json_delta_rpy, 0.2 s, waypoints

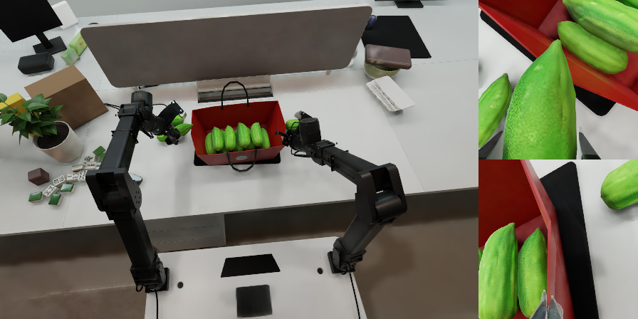R 457 -186 110, 71 28 -65, -15 -84 -53, 3. L 486 231 161, 35 -38 -86, -81 -58 -7, 48. Camera -99 29 918, 50 -3 -86, -9 -100 -2

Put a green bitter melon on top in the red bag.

{"right": {"position": {"x": 0.2, "y": -0.2, "z": -0.3}, "rotation": {"roll": 0.6, "pitch": 0.1, "yaw": -0.1}, "grip": 0.00}, "left": {"position": {"x": 3.2, "y": -58.9, "z": 9.9}, "rotation": {"roll": -1.2, "pitch": 2.7, "yaw": 18.9}, "grip": 0.04}}
